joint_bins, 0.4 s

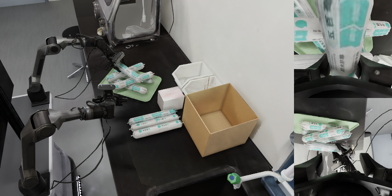R joints 13 112 -87 67 61 -91, 409 -23 213, 16 86 -48, -97 23 8, 68. L joints 4 119 -102 -11 48 75, 533 307 138, 49 -11 -87, 81 43 40, 39. Camera 336 -886 1039, 21 68 -70, 96 -29 0

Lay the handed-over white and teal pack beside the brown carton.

128 128 128 128 128 128 196 104 105 166 136 95 160 79
